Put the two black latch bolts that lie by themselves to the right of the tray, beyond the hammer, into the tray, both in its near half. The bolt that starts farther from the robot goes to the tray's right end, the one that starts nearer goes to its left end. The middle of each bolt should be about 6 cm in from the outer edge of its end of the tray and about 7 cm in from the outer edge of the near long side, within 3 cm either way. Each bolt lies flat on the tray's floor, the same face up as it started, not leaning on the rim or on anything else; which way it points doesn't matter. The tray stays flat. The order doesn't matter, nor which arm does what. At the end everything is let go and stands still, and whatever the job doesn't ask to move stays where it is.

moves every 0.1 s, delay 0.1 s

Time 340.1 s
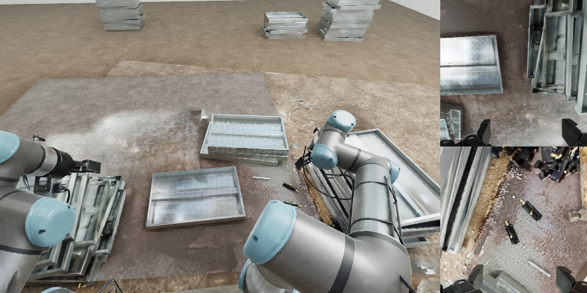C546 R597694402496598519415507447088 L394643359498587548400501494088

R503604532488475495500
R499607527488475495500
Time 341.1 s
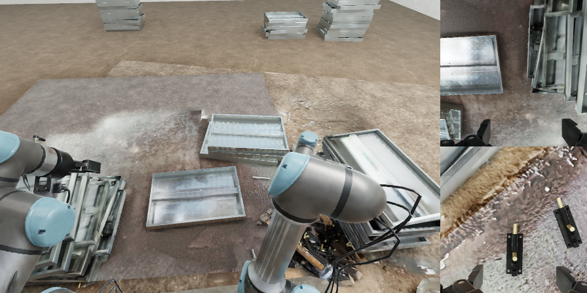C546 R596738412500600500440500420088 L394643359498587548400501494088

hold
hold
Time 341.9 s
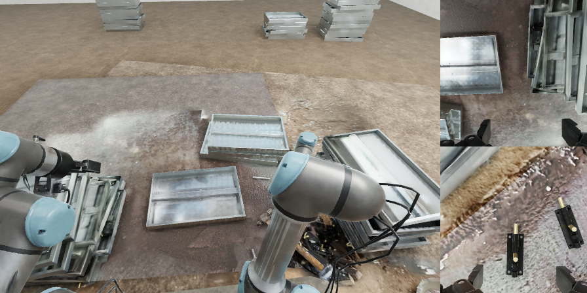C546 R596739413500600500440500420088 L394643359498587548400501494088

R503515500500500501460
R504519499
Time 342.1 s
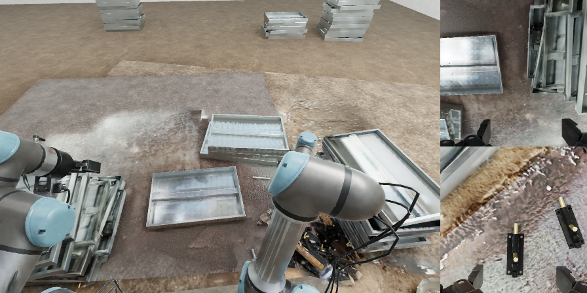C546 R597740413500600500440500420074 L394643359498587548400501494088

R504521498500500500472
R503522498500500500487
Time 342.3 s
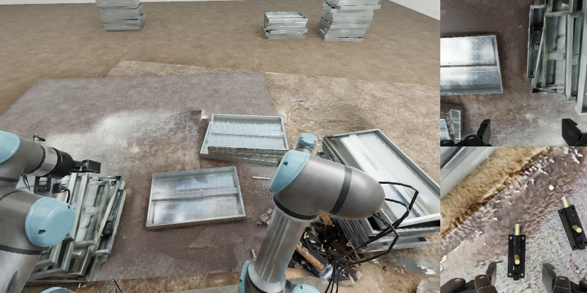C546 R597742413500600500440500420048 L394643359498587548400501494088

R503523498
R502523498
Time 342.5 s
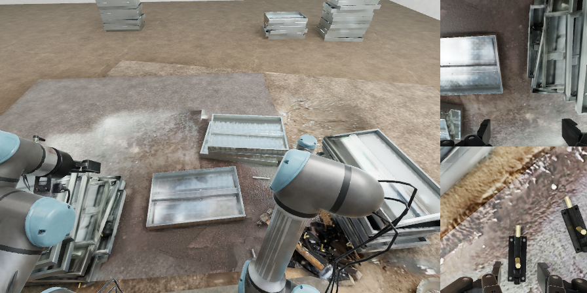C546 R597745413500600500440500420047 L394643359498587548400501494088

R501522499
R501520499
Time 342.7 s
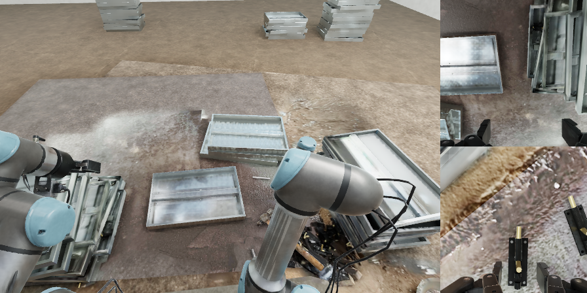C546 R597747413500600500440500420047 L394643359498587548400501494088

R501516499
R501512498
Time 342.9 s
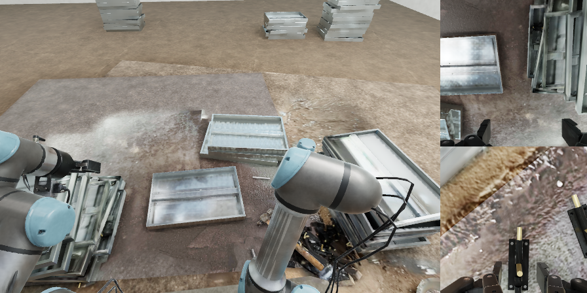C546 R598750413500600500440500420047 L394643359498587548400501494088

R500508498500500500460
R500505498500500500460
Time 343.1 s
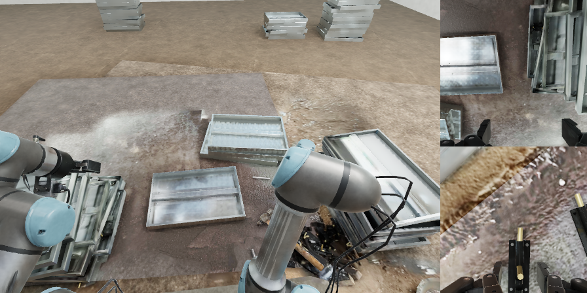C546 R598751413500600500440500420047 L394643359498587548400501494088

R500503498500500500460
R500502498
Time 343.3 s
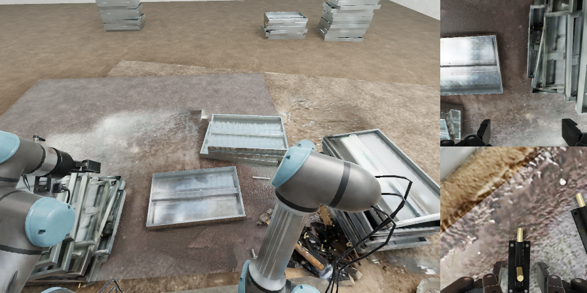C546 R598751413500600500440500420033 L394643359498587548400501494088

R500502499500500500468
R500501499500500500483
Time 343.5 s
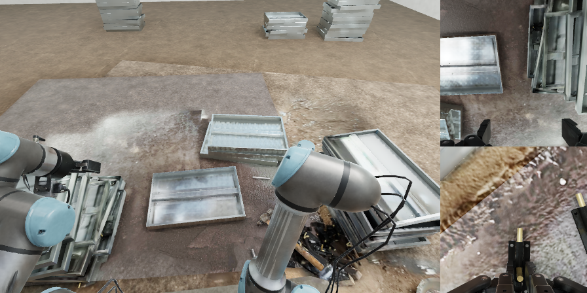C546 R598751413500600500440500420010 L394643359498587548400501494088

R500501499500500500491
R500501499499500500491
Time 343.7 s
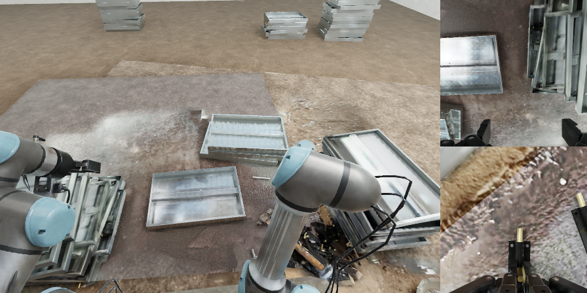C546 R598751413500600501440501420010 L394643359498587548400501494088

R500501499499500500491
hold
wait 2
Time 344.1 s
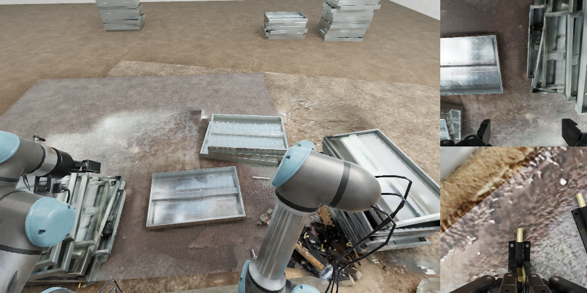C546 R598751413500600500440500420010 L394643359498587548400501494088

hold
R500495499
R500490499
R500484499
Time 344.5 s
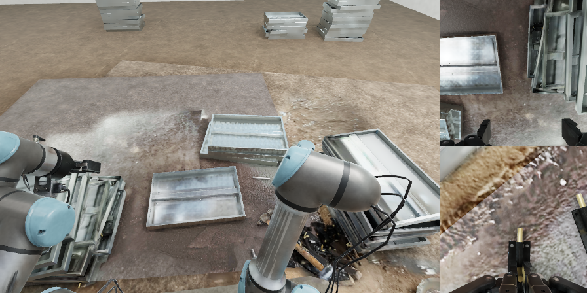C546 R598751413500600500440500420010 L394643359498587548400501494088

R500479500
R500475501
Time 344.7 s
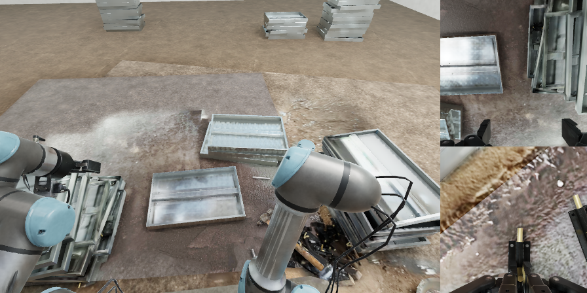C546 R598750412500600499440499420010 L394643359498587548400501494088

R500474501
R500474501
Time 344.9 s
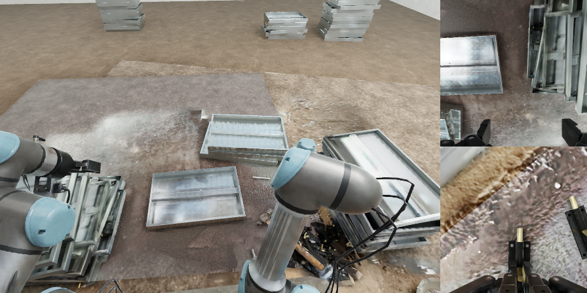C546 R598747412500600499440499420010 L394643359498587548400501494088

R500474501
R501474502
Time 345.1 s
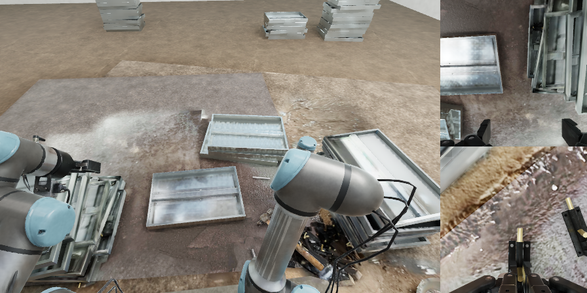C546 R598744412500600499440499420010 L394643359498587548400501494088

R501474502
R501479502
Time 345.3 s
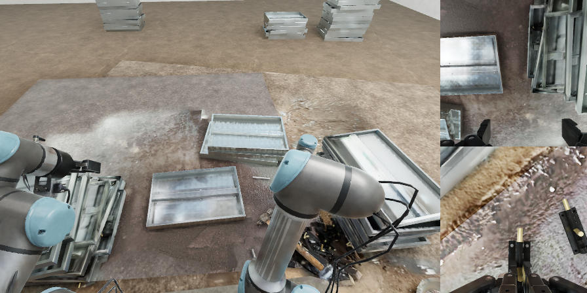C546 R598741412500600499440499420010 L394643359498587548400501494088

R500485501
R500490501
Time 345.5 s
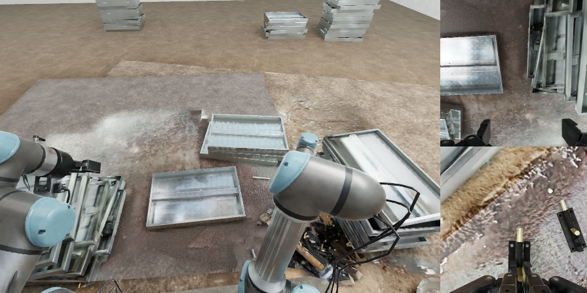C546 R598739412500600499440499420010 L394643359498587548400501494088

R500494501
R500495501
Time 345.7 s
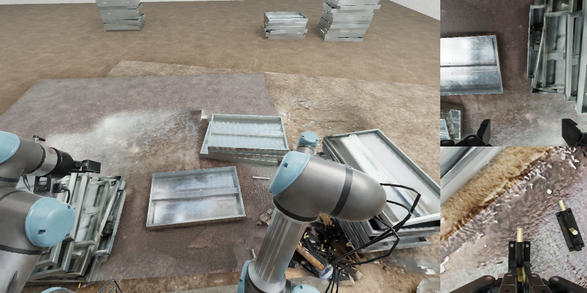C546 R598739412500600499440499420010 L394643359498587548400501494088

R500496501
R500497501
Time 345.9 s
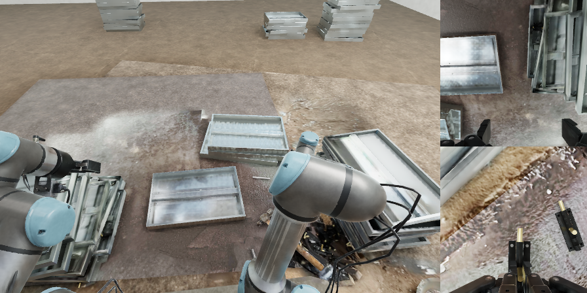C546 R598738412500600499440500420010 L394643359498587548400501494088

R500498501
hold
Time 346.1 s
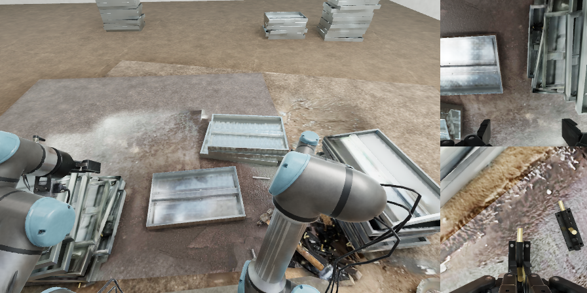C546 R598738412500600500440500420010 L394643359498587548400501494088

hold
hold
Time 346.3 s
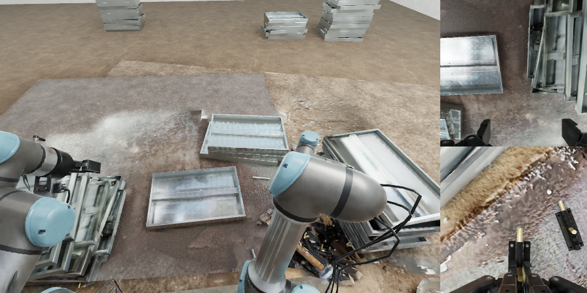C546 R597738413500600500440500420010 L394643359498587548400501494088

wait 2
R489501500500498500491
R459500499500491500491
R417500495500482500491
R371499485500471500491
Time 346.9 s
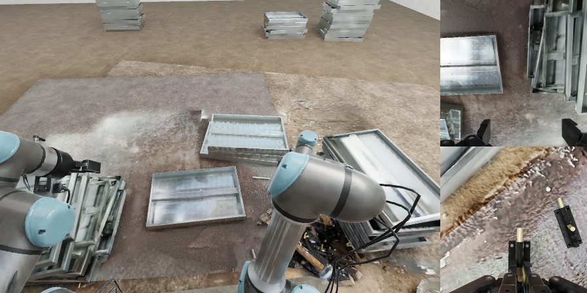C546 R592738413500600500443500418010 L394643359498587548400501494088

R387499486500474500491
R362500471500467500491
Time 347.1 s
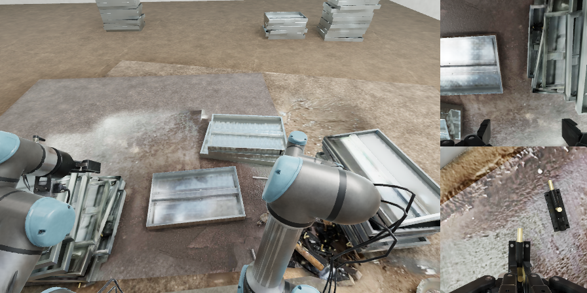C546 R576737411500600500453500412010 L394643359498587548400501494088

R397500475500475500491
R375501459500469500491
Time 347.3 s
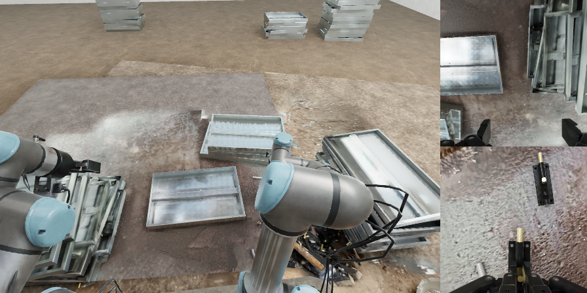C546 R562737408500600500464500407010 L394643359498587548400501494088

R363501443500465500491
R388501450500471500491
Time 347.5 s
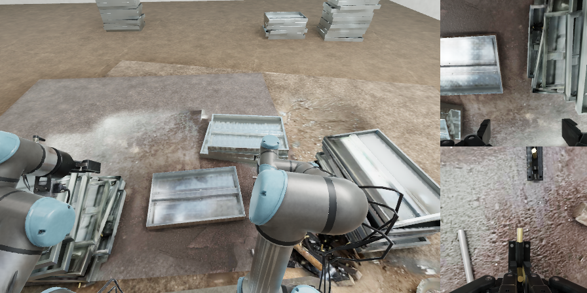C546 R547737404500600500476500403010 L394643359498587548400501494088

R386501439500469500491
R400501437500471500491
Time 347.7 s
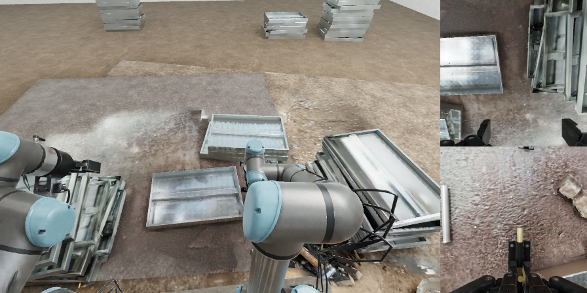C546 R532737397500600500489500401010 L394643359498587548400501494088

R418501444500476500491
R443501458500483500491
